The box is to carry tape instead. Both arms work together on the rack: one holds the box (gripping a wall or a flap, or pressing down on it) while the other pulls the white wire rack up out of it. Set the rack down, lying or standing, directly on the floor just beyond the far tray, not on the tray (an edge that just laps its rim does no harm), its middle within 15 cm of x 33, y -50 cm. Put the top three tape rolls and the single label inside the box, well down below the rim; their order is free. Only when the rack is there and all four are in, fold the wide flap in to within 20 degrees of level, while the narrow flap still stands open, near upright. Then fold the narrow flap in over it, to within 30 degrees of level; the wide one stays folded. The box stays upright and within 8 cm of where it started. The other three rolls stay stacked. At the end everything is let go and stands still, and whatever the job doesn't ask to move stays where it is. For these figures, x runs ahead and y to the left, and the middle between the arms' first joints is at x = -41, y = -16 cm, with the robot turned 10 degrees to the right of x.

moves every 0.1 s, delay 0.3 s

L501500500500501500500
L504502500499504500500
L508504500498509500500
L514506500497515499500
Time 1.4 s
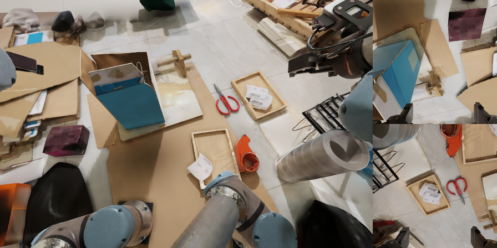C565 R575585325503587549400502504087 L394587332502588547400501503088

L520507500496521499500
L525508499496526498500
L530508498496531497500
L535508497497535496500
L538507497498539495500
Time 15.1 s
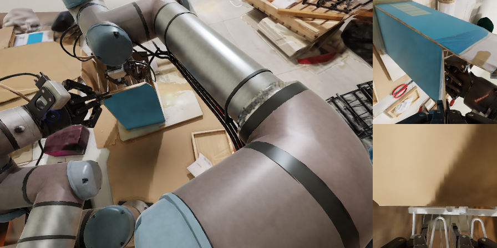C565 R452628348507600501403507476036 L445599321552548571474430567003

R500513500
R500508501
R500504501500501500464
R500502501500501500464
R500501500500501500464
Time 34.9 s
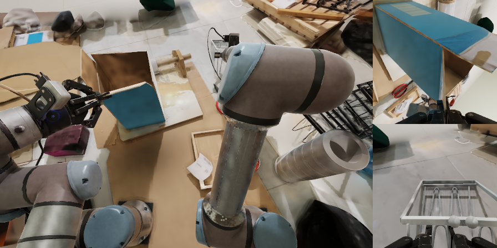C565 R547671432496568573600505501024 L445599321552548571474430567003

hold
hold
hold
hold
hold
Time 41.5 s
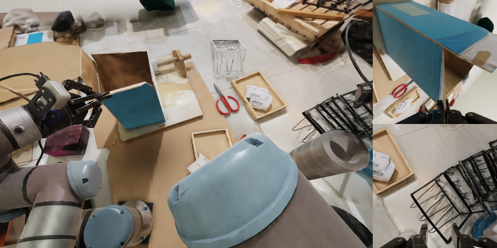C565 R630612315513599510598489487038 L445599321552548571474430567003

R467488442495501508500
R475491460497500506500
R483495475498500504500
R490497486
R495499493
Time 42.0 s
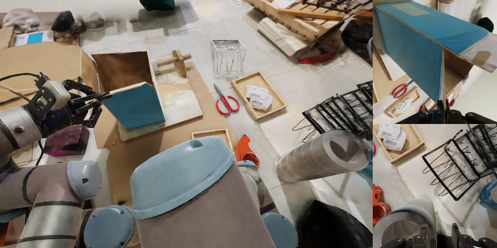C565 R621606289503600501599497486038 L445599321552548571474430567003

R498500497
hold
hold
hold
hold
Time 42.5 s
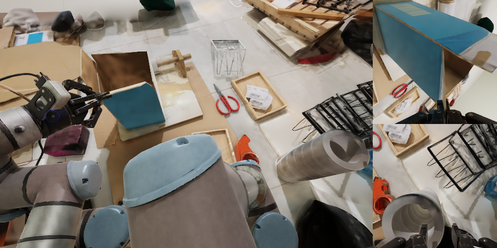C565 R618605284500600500599500486038 L445599321552548571474430567003

R500506500500500500506
R500512500500500500506
R501517500500500500506
R501521500500500500506
R501520499
R500520499
R500519499
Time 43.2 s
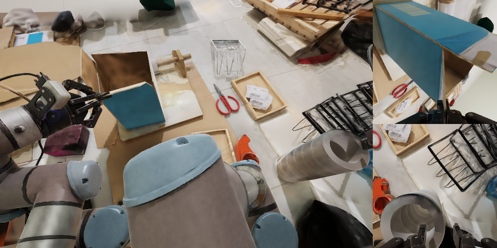C565 R618608284500600500599500486044 L445599321552548571474430567003

R500518500
R500517500
R501515500
R501514500
R501513500
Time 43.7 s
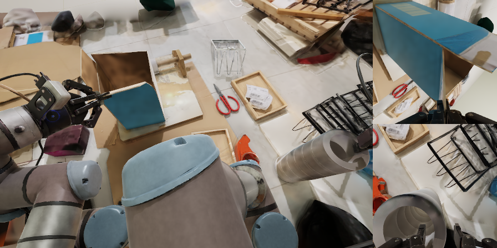C565 R618614284499600500599500486044 L445599321552548571474430567003

R500511500
R500509500
R500506500
R500503500
R501501500500500499460
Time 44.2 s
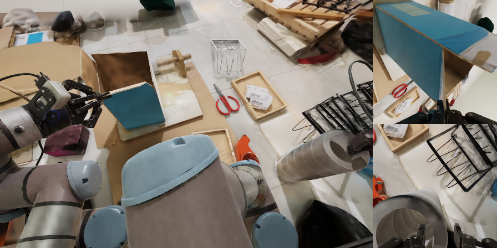C565 R618618284499600500599500486044 L445599321552548571474430567003

R501500500500500499460
R501500500500500499460
hold
R500500500500500500468
R499500500500500500480
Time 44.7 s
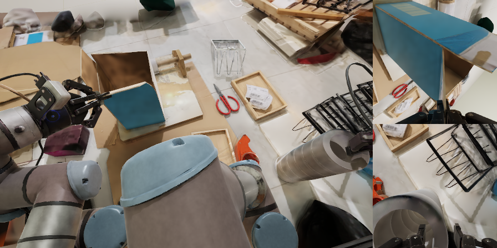C565 R618619284500600500599500486038 L445599321552548571474430567003

R500500500500500500480
R500500500500500500480
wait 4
R500494500
R500488500
R500482500
R500481500
R500486500
